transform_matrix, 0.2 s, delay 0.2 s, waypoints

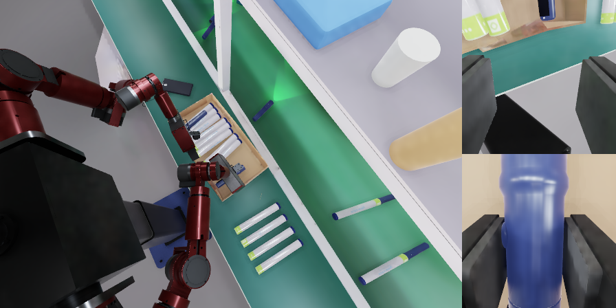R 458 -16 30, 27 3 -96, 11 -99 0, 26. L 354 104 160, 2 -62 -79, -7 -78 62, 39. Camera 344 -169 940, 16 25 -96, 87 -49 2
right matrix: 0.956 0.112 0.270 0.458 0.107 -0.994 0.033 -0.016 0.272 -0.003 -0.962 0.030; gripper: 0.026
left matrix: 0.998 -0.067 0.021 0.354 -0.039 -0.784 -0.619 0.104 0.058 0.617 -0.785 0.160; gripper: 0.039

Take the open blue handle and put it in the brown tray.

right matrix: 0.956 0.113 0.270 0.458 0.108 -0.994 0.033 -0.016 0.272 -0.003 -0.962 0.025; gripper: 0.021
left matrix: 0.998 -0.066 0.020 0.353 -0.039 -0.783 -0.620 0.104 0.057 0.618 -0.784 0.159; gripper: 0.038
